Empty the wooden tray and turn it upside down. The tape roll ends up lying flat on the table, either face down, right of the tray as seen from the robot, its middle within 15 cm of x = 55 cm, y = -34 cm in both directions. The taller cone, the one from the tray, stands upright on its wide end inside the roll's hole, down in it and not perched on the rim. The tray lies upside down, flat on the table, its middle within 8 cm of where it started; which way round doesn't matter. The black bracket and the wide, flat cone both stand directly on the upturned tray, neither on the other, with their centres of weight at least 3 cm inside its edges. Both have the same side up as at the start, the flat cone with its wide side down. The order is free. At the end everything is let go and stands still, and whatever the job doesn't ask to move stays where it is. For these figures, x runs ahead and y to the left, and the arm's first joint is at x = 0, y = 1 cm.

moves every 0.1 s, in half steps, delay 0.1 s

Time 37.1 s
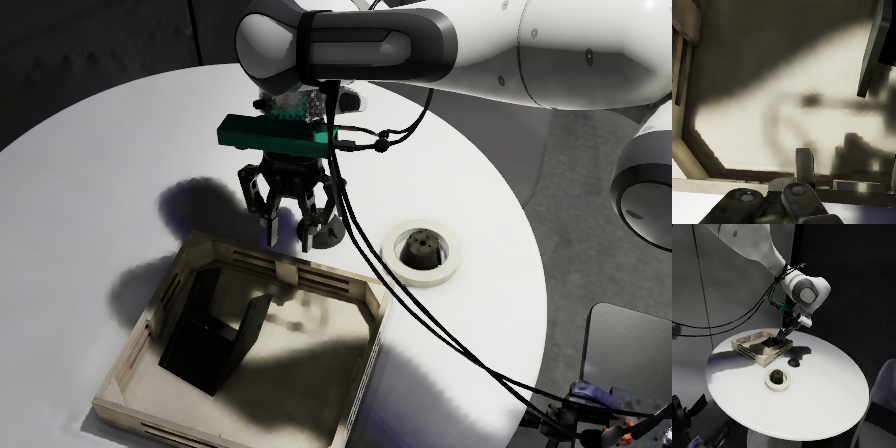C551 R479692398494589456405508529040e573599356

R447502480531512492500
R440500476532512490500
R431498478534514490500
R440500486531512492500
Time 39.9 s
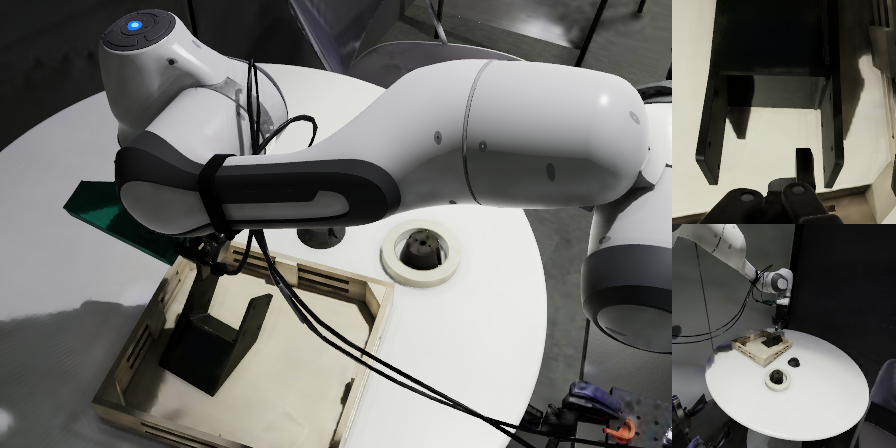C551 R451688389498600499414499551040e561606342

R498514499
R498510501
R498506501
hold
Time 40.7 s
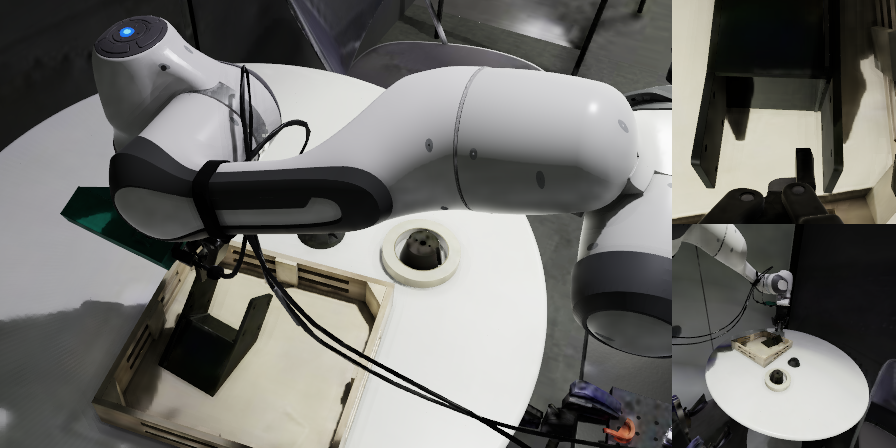C551 R451690389500600500414500550040e560607342

hold
hold
hold
hold
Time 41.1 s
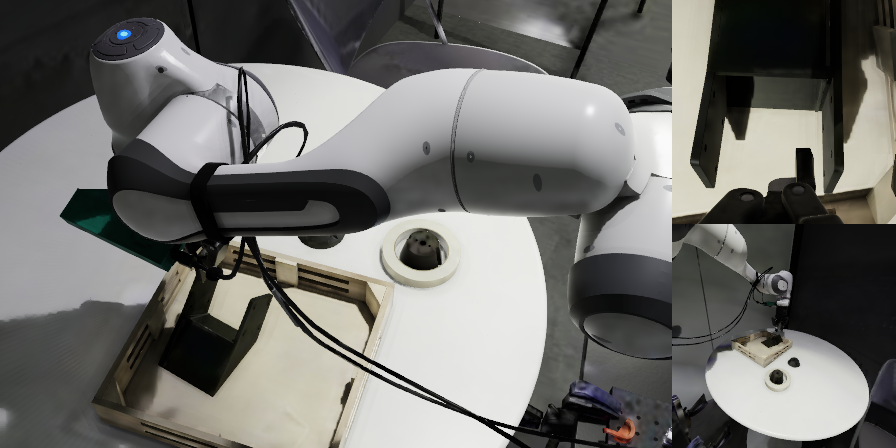C551 R451690389501600500414501550040e559608342

hold
R502522501
R502548501
R500572500
R498588501
R496584501
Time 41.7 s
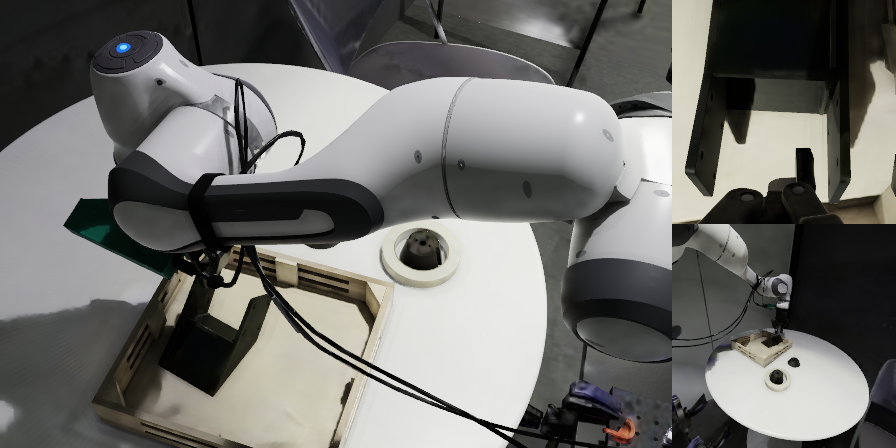C551 R451697390503600501414502550040e558610342

R494574498
R495546495498500506500
R494522492496500507500
R494506490496500507460
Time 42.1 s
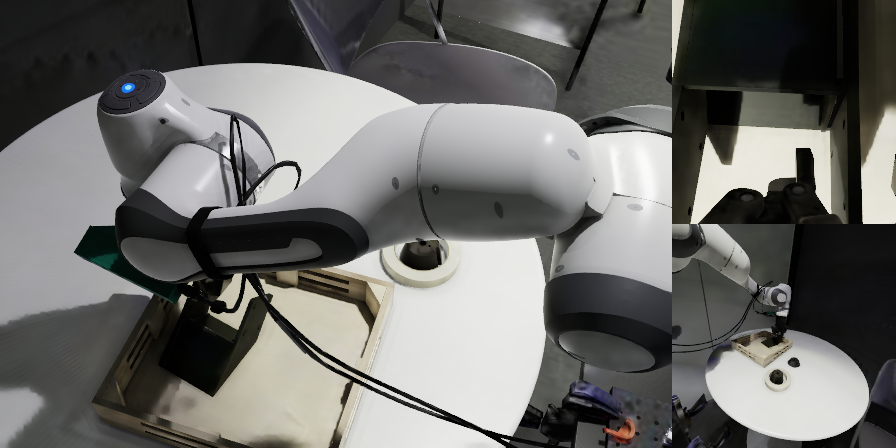C551 R451706391504600502414502550040e556613342

R494500490496500507460
R494500490496500507463
R494500490496500507473
R494500490496500507482
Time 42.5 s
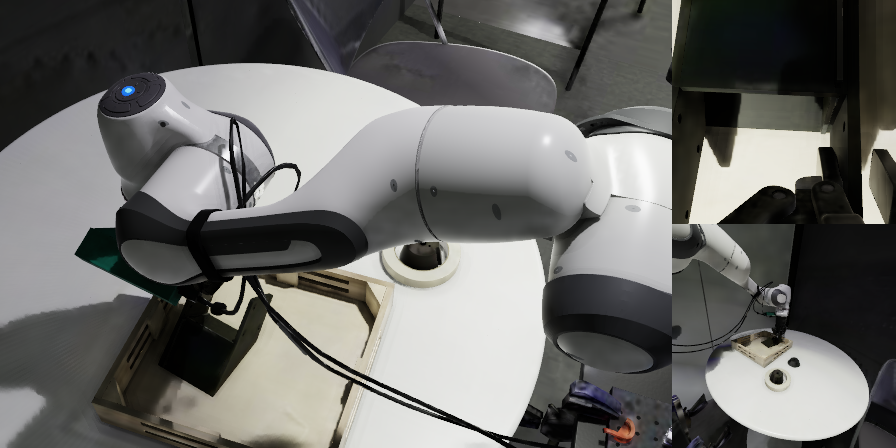C551 R451706391504600502414502550009e556613342

R496500491496500507491
R499500489497500505494
R501500490495500505494
R503500490495500505494
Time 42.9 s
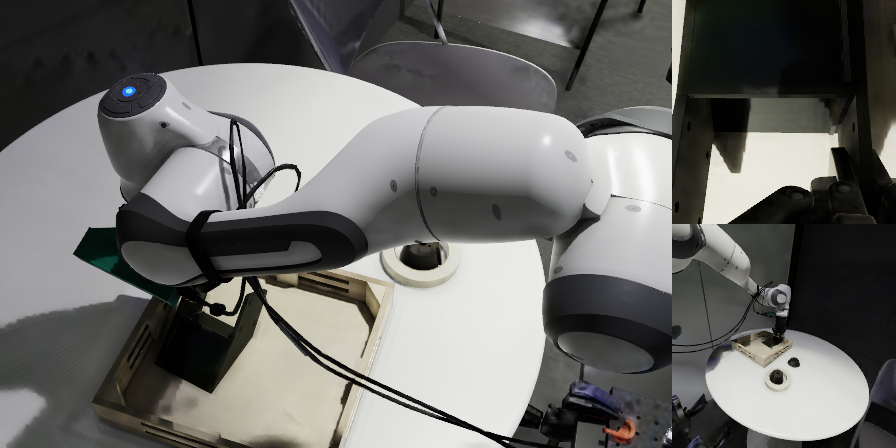C551 R450706391503600502414501550006e556613342

R503500490495500505494
R503500490495500505494
R503500490495500505494
R503500488495500505494
R505478489
R504458491
R506424493
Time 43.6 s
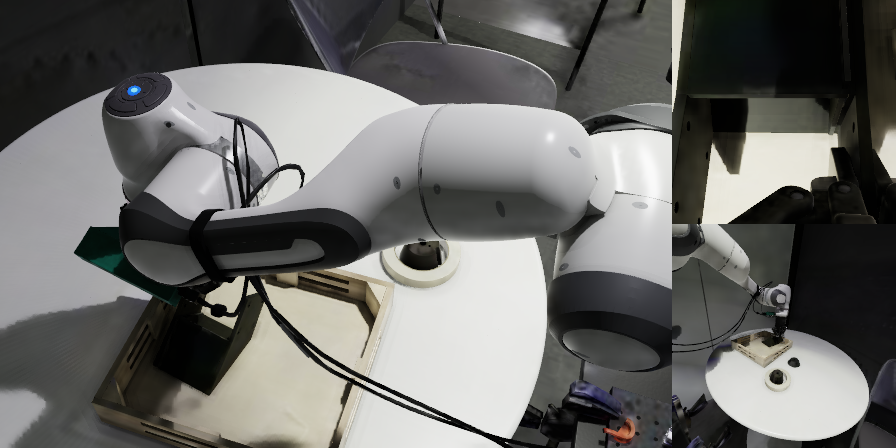C551 R450705390501600501414500551006e557611342

R508398494
R512398495
R513406497
R512438501
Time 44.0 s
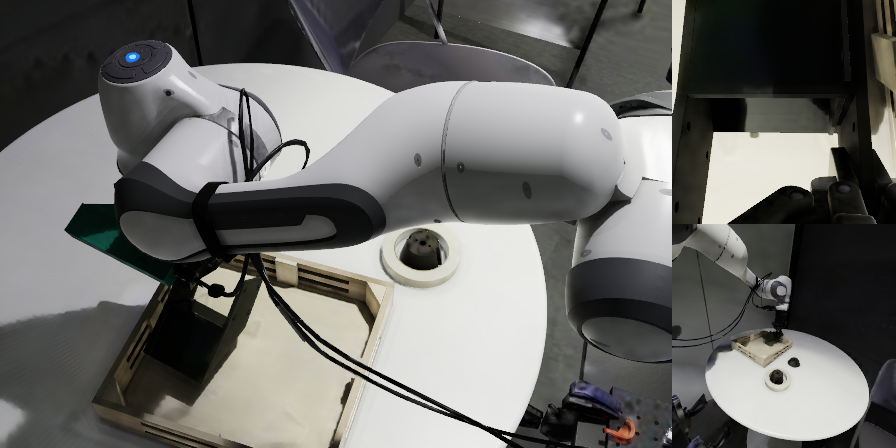C551 R450692389498600500414498551006e559608341

R511468505500500494494
R508488508502500492494
R508496508502500492494
R506496510502500494494
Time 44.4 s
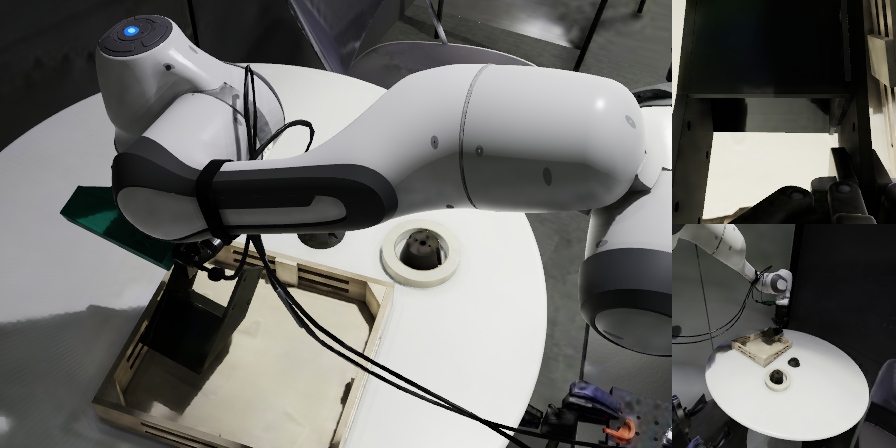C551 R450689388498600499414499551006e561606341

R506496510502500494494
R506496510502500494494
R506496510502500494494
R504496509502500494494
R504496509502500494494
R502494509
R500496508
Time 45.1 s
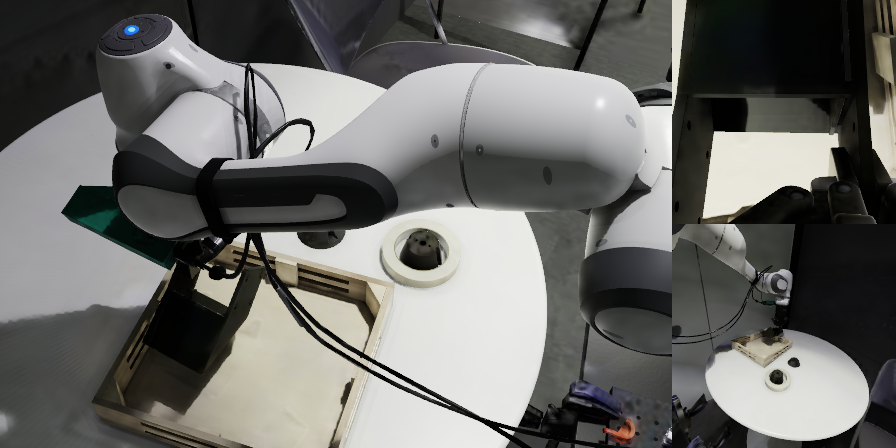C551 R451689388499600499414500551006e561606341

R500496508
R500496508
R500496508
R500496508
R498498508
R498500508
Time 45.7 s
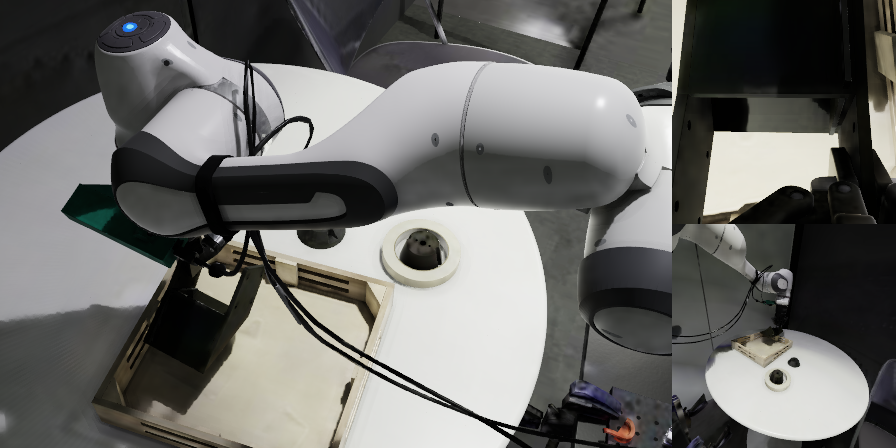C551 R451688388500600499414501551006e561606342

R498502506
R499502504
hold
hold
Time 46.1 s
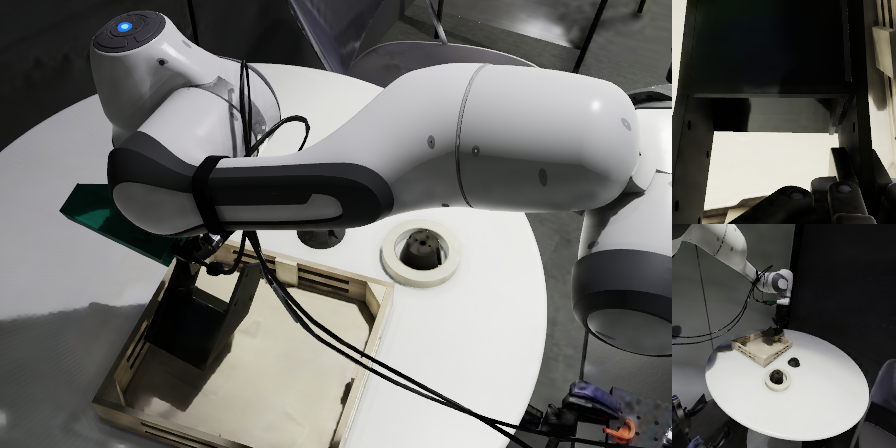C551 R451688389501600500414501550006e560607342

hold
hold
R519496524502486501494
R536494545500472500494
R553492566500458500494
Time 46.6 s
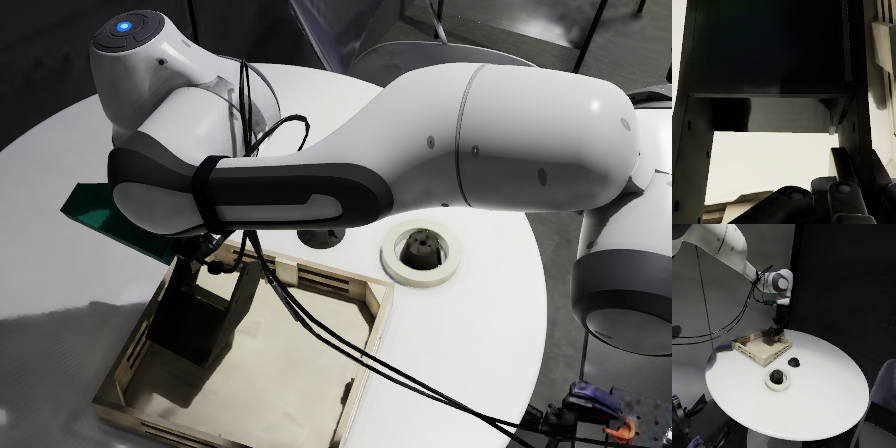C551 R452688392501600501412501547006e560607343

R566488573498450499494
R561488553498458501494
R563490545496456501494
R564492541495452503494
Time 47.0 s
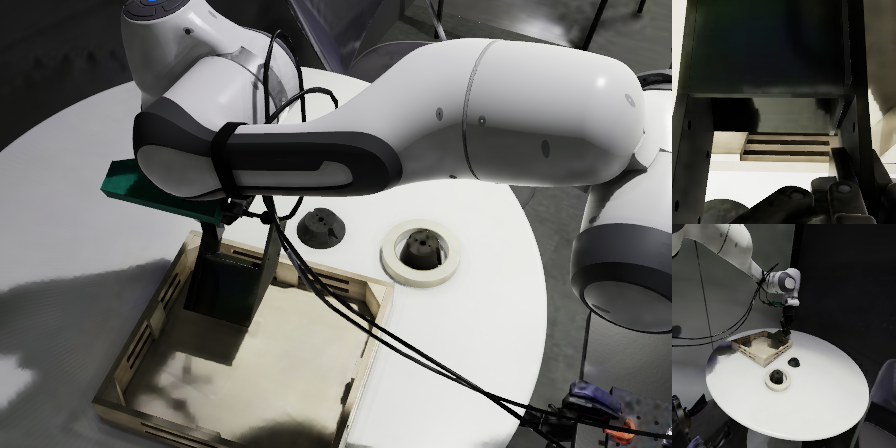C551 R459687404502600502404502529006e562606347

R554494531495458503494
R556498538497458503494
R559502544497454503494
R551504536498460506494
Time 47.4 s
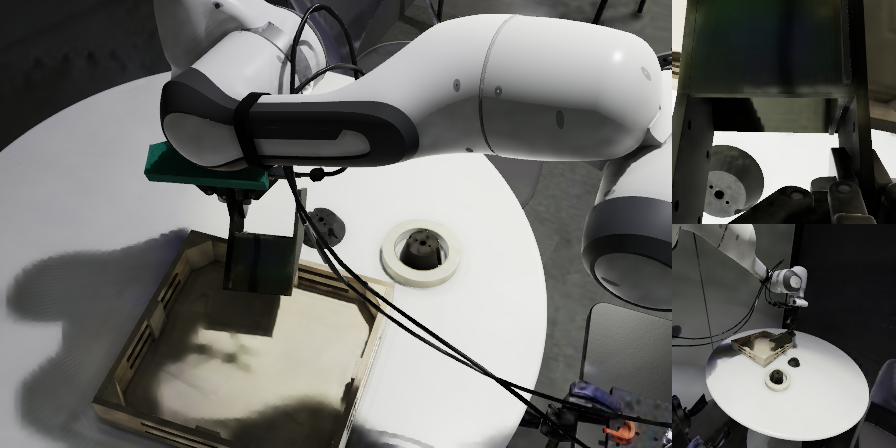C551 R467687414504600500400503508006e566603350

R553504541498456506494
R558504546498452506494
R549502535498458506494
R553504543498456506494
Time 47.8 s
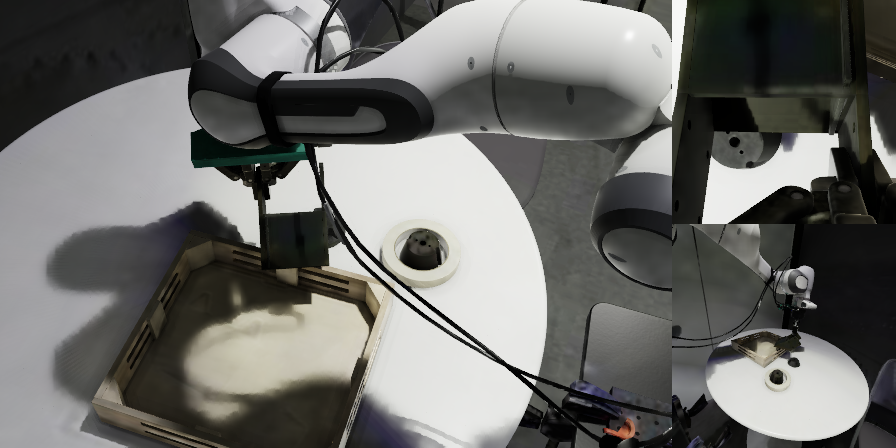C551 R474688421503600500400503491006e568602353

R556504548498452506494
R548504537498458506494
R553504543498456506494
R554504547498454506494
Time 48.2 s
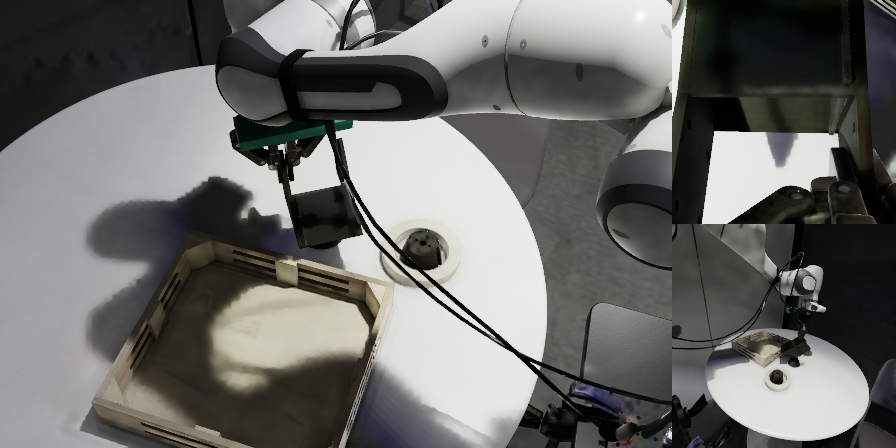C551 R481689430503600499404503472006e571601356

R546504537500460506494
R549506542500458506494
R554508547501452504494
R546506537501458504494
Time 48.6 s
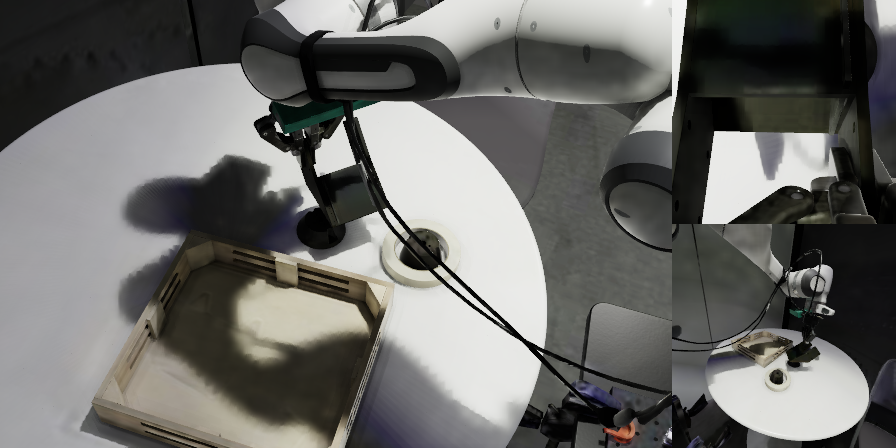C551 R488690439503600499411503454006e573601360

R548510544501456504494
R549514548500454506494
R541514540500458506494
R546520547500458506494
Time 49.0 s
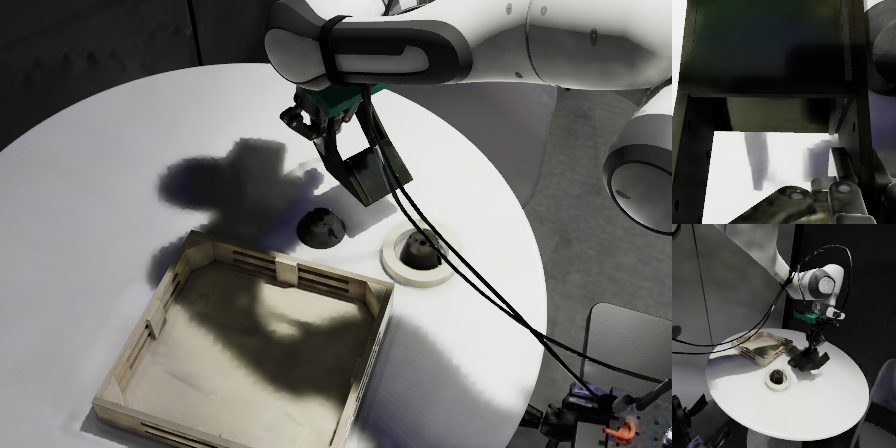C551 R495692447503600499421502438006e575601363

R545524549501456504494
R540526546503458505494
R530538537503466505494
R518544525503474505494
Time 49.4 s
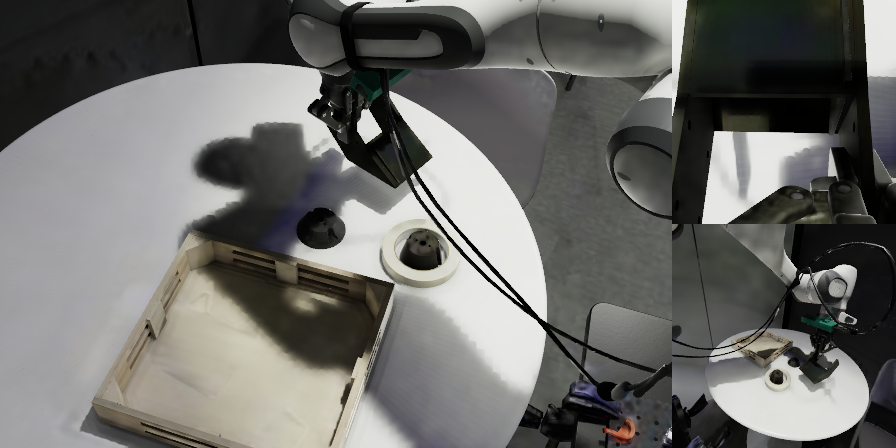C551 R502694454503600498433501426006e577602366

R510546517503478505494
R504538509503484503494
R501534504503488503494
R498528501503490505494
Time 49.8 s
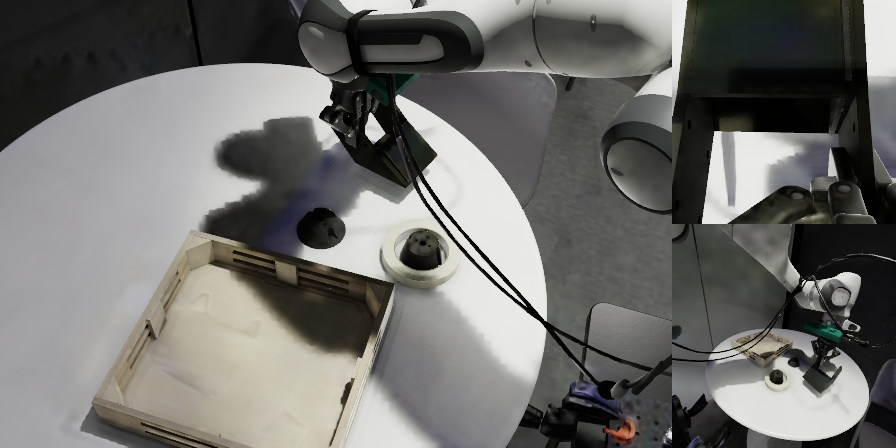C551 R504700456503600498438501422006e577603368

R498526499503492505494
R498526499503492505494
R500526500503494505494
R500526500503494505494
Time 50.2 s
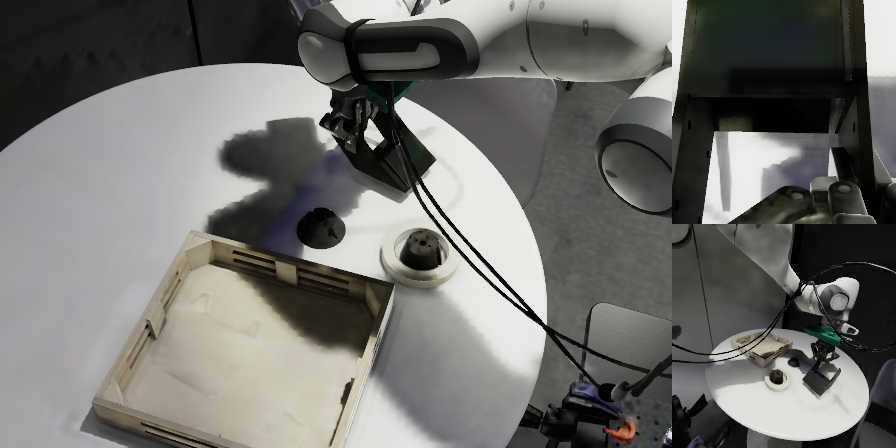C551 R504703456503600498438501421006e576604369

R500522500503494505494
R498516499503494505494
R498510499503494505494
R498508499503494505530
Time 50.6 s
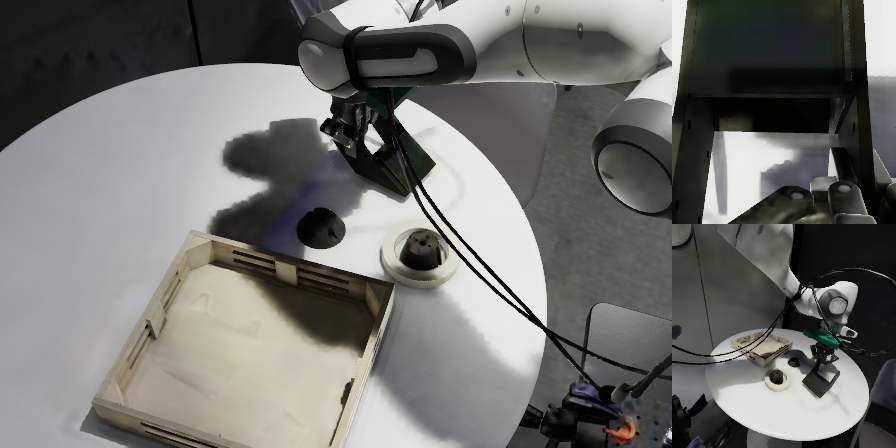C551 R504705457504600498438501421006e576605369

R498506499503494505530
R498506499503494505528
R498506499503494505519
R498506499503494505510
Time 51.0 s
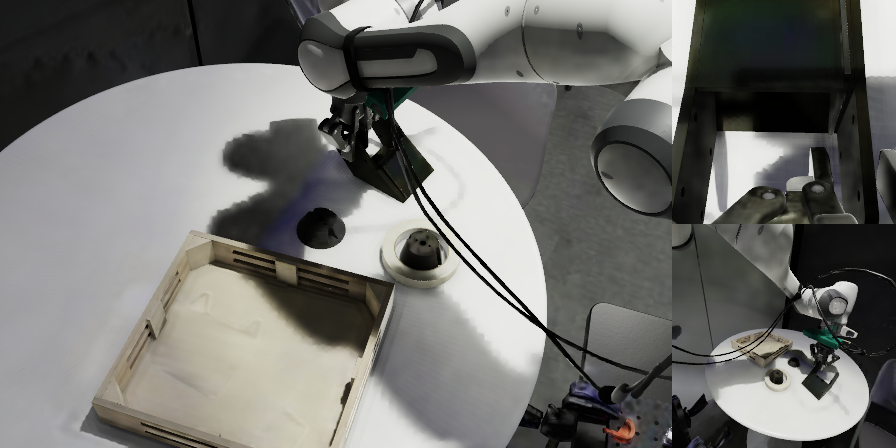C551 R504705457503600498439501421035e576605369

R501506498503494505500
R503504495
R504498493
R504494493
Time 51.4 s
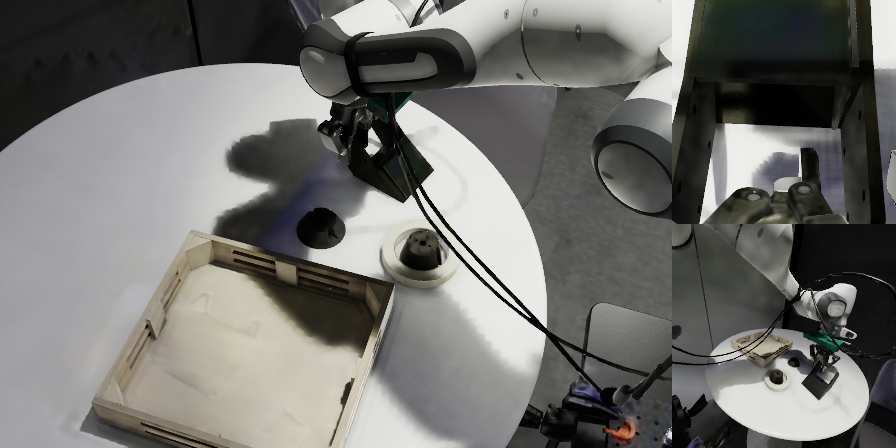C551 R503707457502600500440501420036e576605369

R504492493
R504490493
R504490493
R504492493
R504492493
R504492493
R504492493
R504492493
R504492493
R503494495
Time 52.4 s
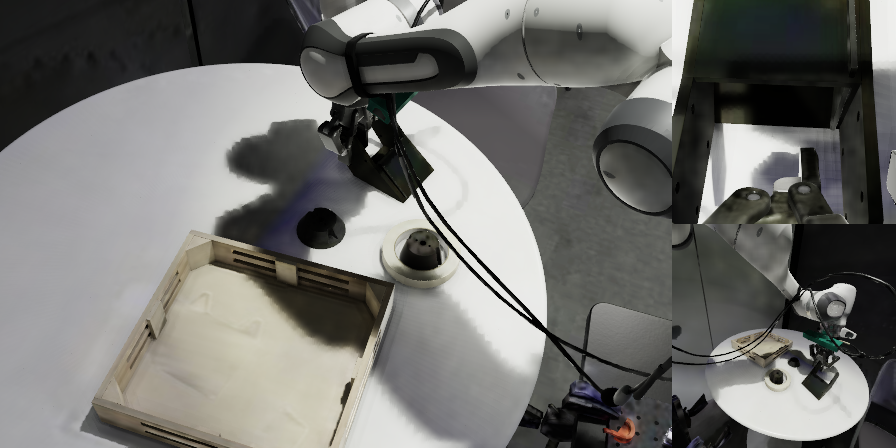C551 R503706457502600500441501419036e576604369

R503496497
hold
hold
hold
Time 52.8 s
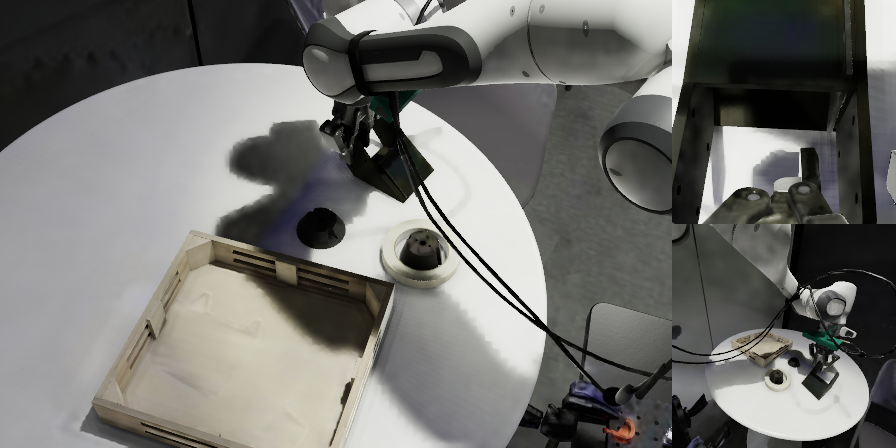C551 R504705456501600500441501419036e577603368

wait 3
R498472501
R498442499
R486414474500496500508
R477396444499492498508
R469418420497486497506
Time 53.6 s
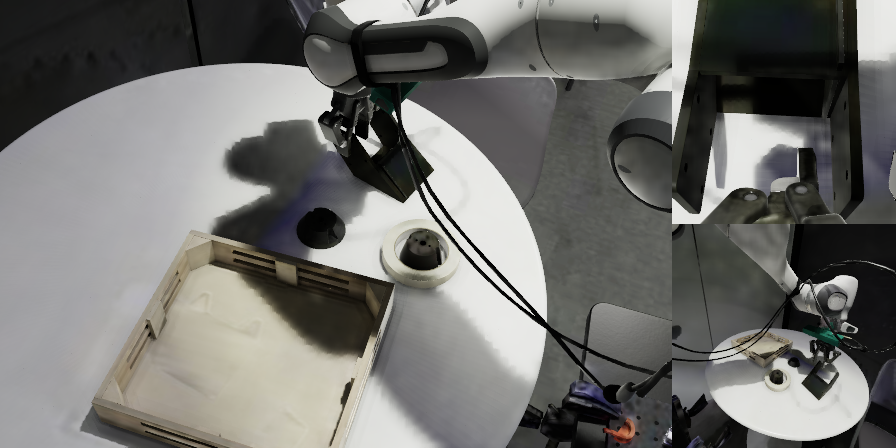C551 R502697455499600500442500419044e578600366

R467446406499484496500
R470476401500484494500
R476498401500484494500
R478508403500486494500
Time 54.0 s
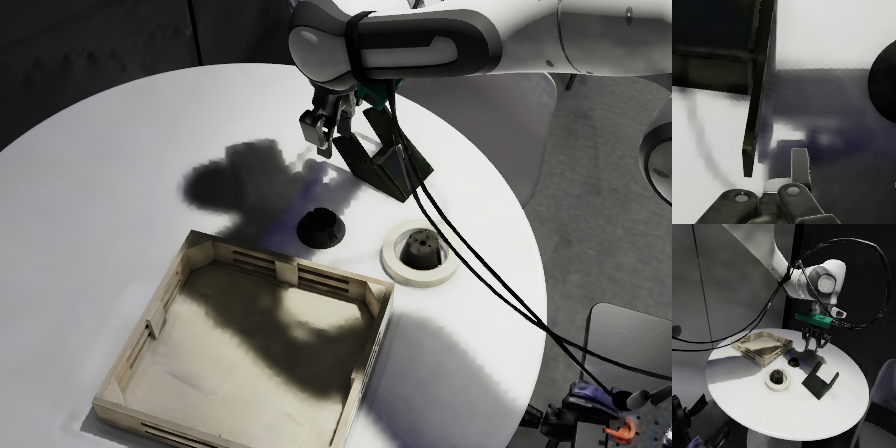C551 R494690441499600500450499413044e580596360

R476508409502488494500
R475506413503488497500
R473506412503488497500
R473504412502490499500
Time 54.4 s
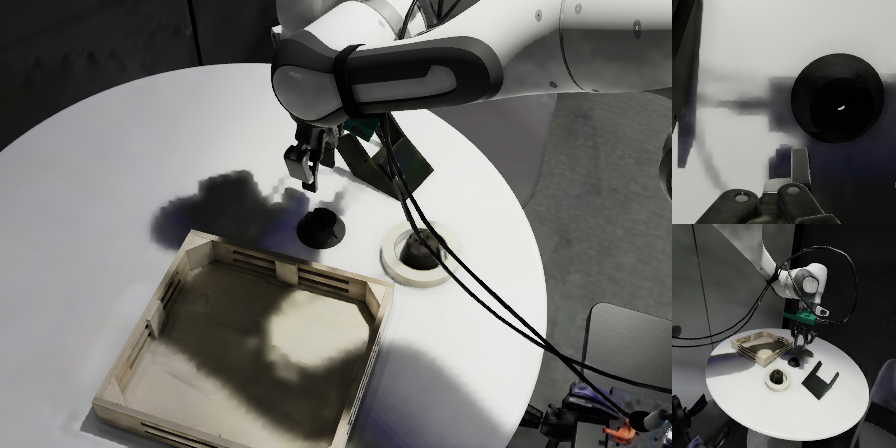C551 R489692427500600498459499409044e580593356

R474508417502490499500
R476512426504492499500
R481514439505494497500
R486514451505496497500
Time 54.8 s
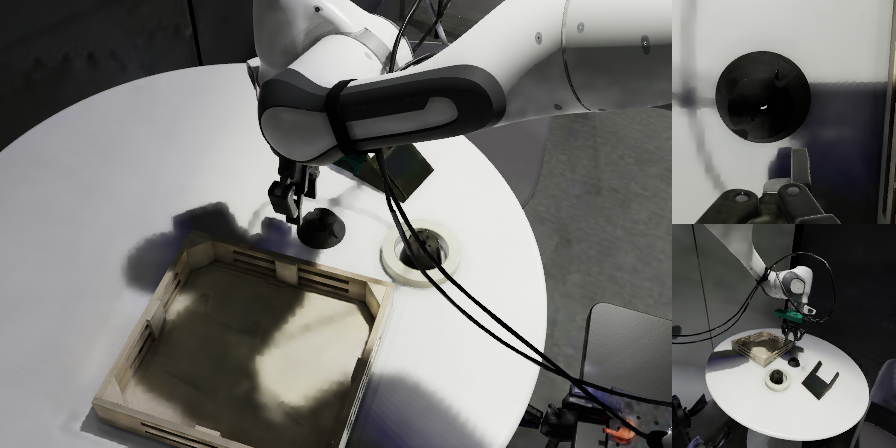C551 R484693414500600498466498406044e580592352

R491510464
R494508476
R495506480504502499500
R496504484
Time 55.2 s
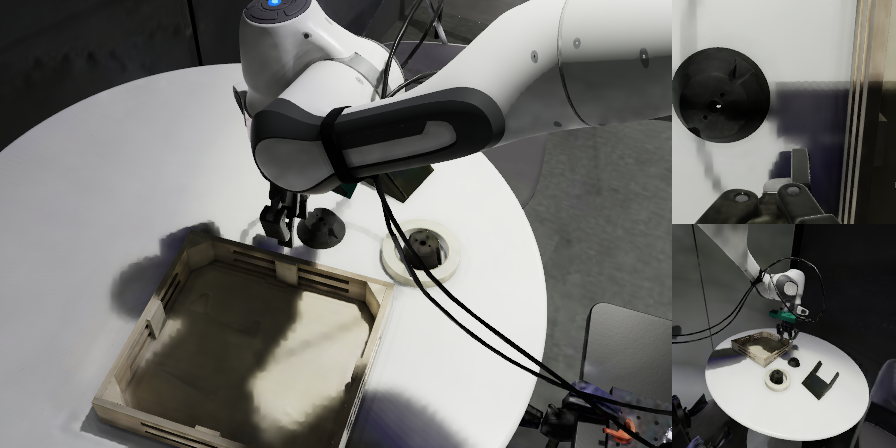C551 R482695408500600499469499405044e580591350

R496504484
R497504487503502497500
R497504487
R495504486
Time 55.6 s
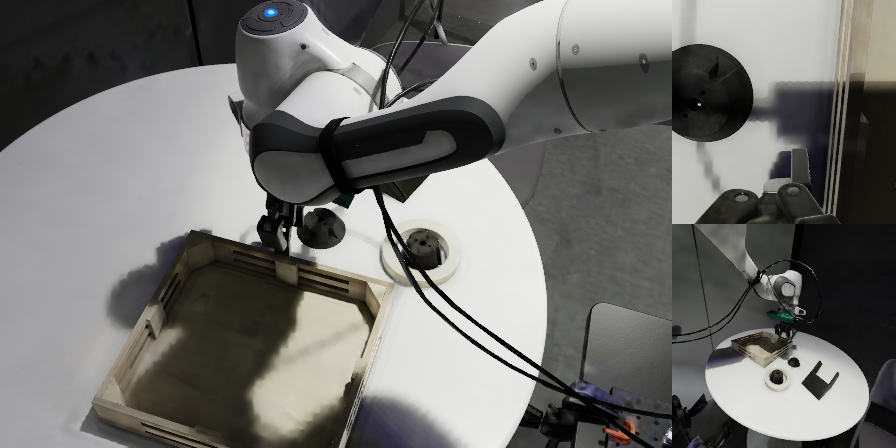C551 R481696405500600499471499404044e580591350

R498504493
R499502498504504499500
R499502502504506499500
R501500504504506499500
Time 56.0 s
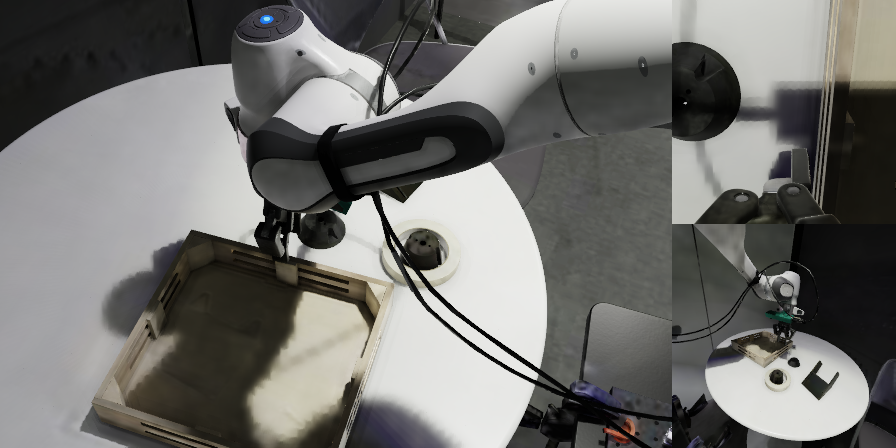C551 R480697404500600499472499404044e580591349

R503498505503506497500
R503498505503506497500
R501498504503506497500
R503498505503506497500
R503498505503506497500
R501498504503506497500
R501498504503506497500
R503498505503506497500
R503498505503506497500
R503498505503506497500
R503498505503506497500
R503498505503506497500
R501498502502506499500
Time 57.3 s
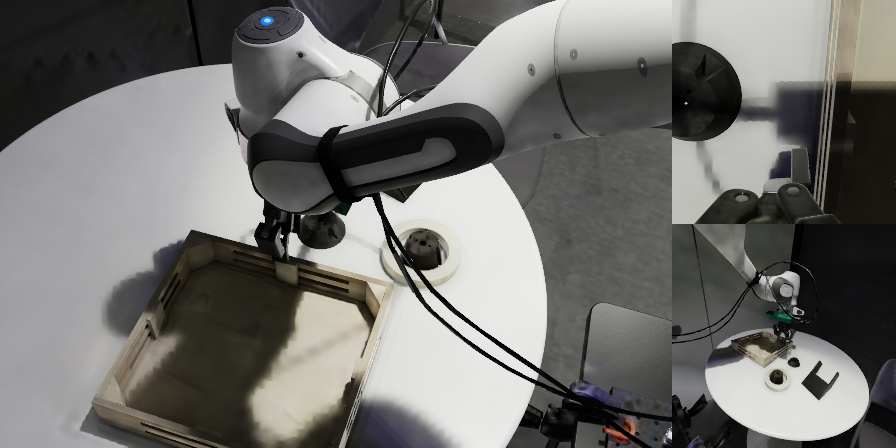C551 R481697404500600499471499404044e580591349

hold
hold
hold
hold
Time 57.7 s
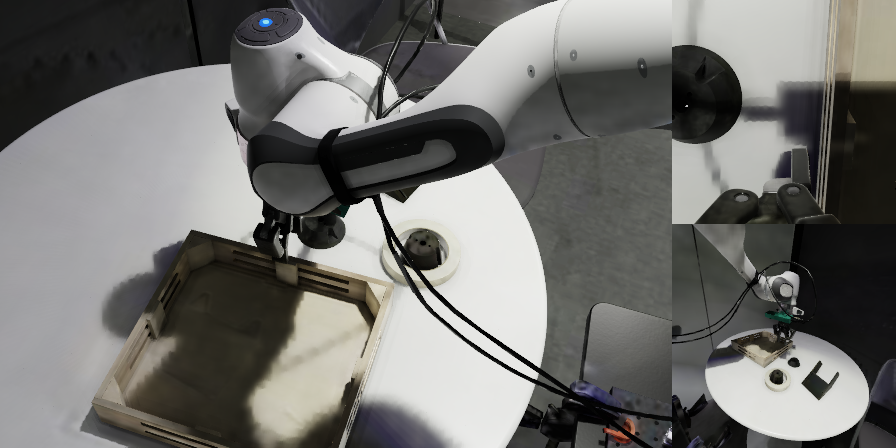C551 R480697404500600499470500405044e580591349

hold
hold
hold
hold
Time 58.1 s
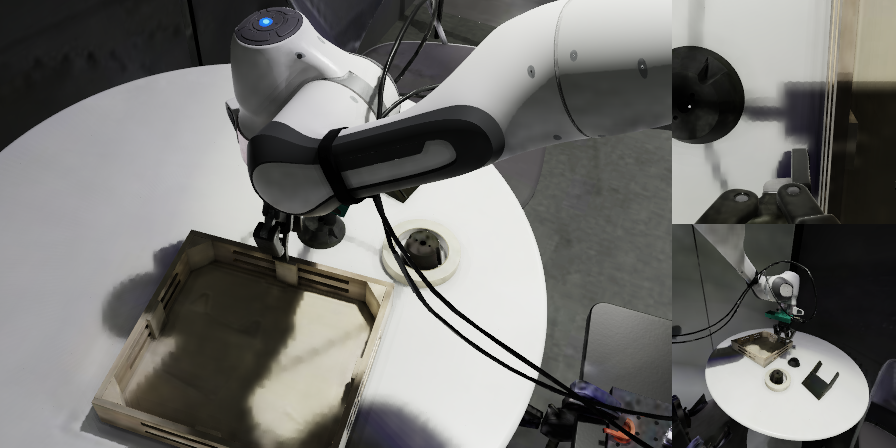C551 R481697404500600500469500405044e580591349

hold
R500520500
R500540500
R498560501
R493576504
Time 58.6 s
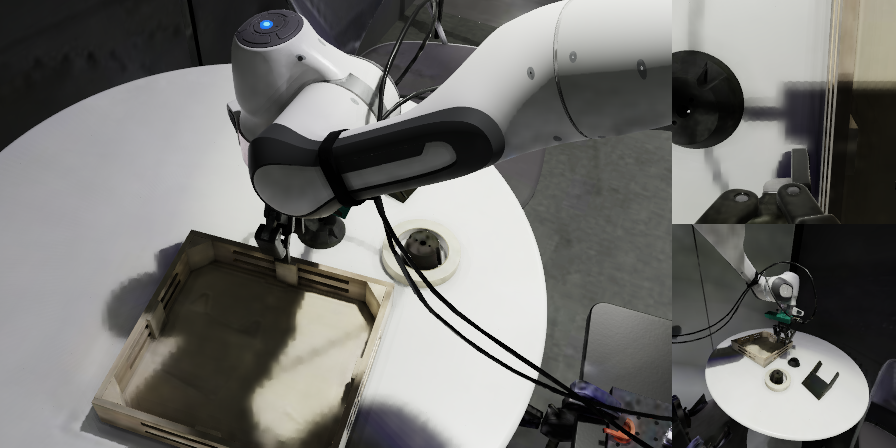C551 R481699404501600500469500405044e579592349

R490578506
R488572505
R488550505
R488530505
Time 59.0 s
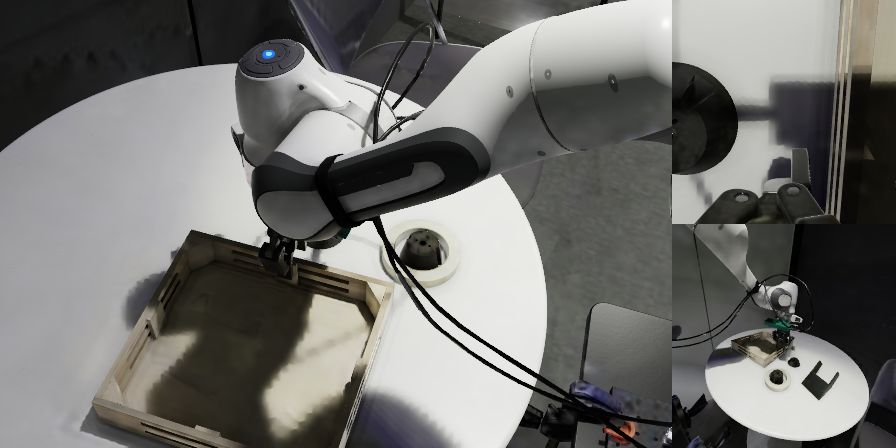C551 R482708404502600500469500405044e577594350

R489516503501500502460
R489510503501500502460
R491510502499500502460
R493510502499500502469
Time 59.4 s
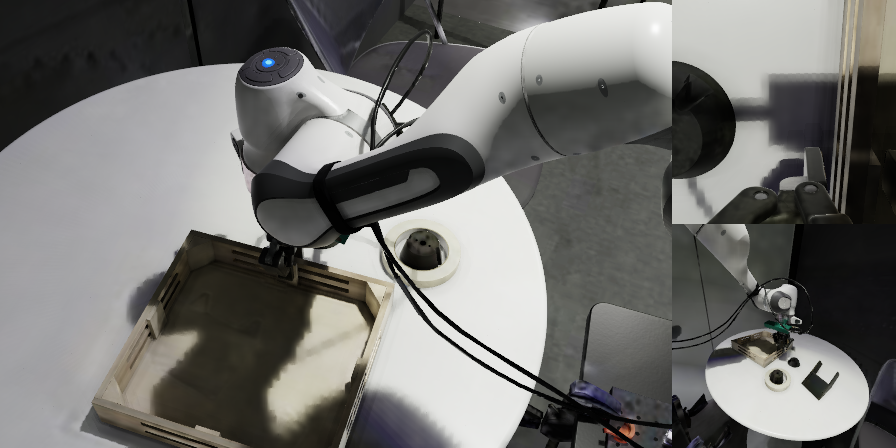C551 R481709404501600500469501405018e576594350

R493510502499500502478
R493510502499500502486
R493510502499500502486
R493510502499500502486
R493510502
R493510502
R493510502
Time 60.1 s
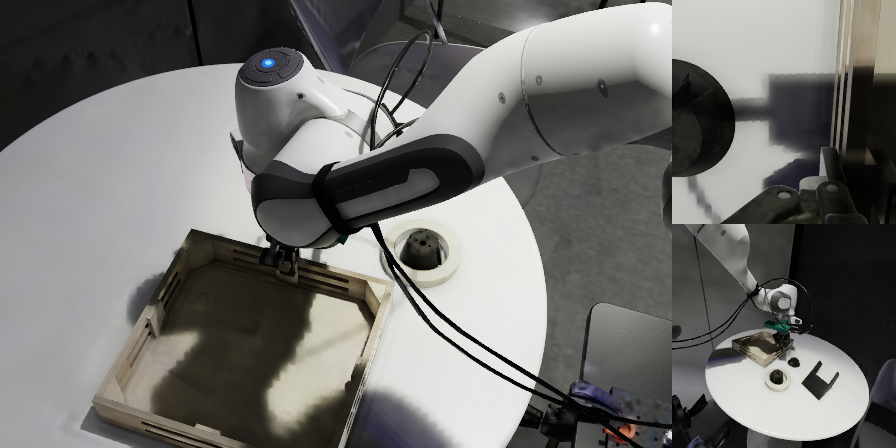C551 R481709404501600500469501405015e576594350

R496510501
R498488501507500498490
R502464501514500495490
R501428502527500491490
R501390502538500487490
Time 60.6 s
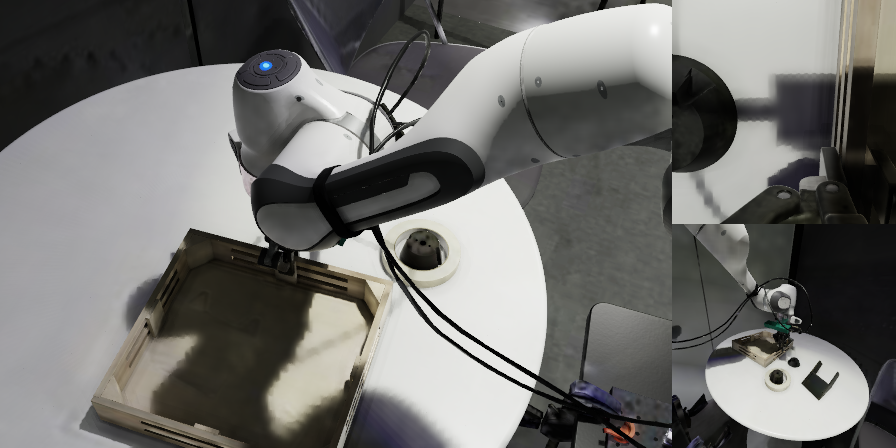C551 R480706405502600508470508405015e577593348

R501360502545500485490
R505346503550500482490
R504346507550500482490
R503350511550500482490
